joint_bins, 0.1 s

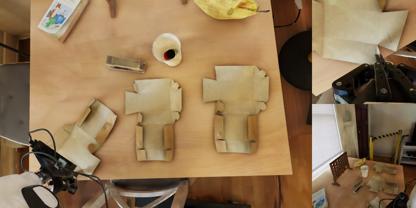R joints 19 15 20 -151 -18 164 -96, 313 285 36, 0 0 -100, -47 -88 0, 2. Camera 459 -200 848, 12 24 -96, 2 -97 -24

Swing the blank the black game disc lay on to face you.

132 131 126 134 129 125 142 1
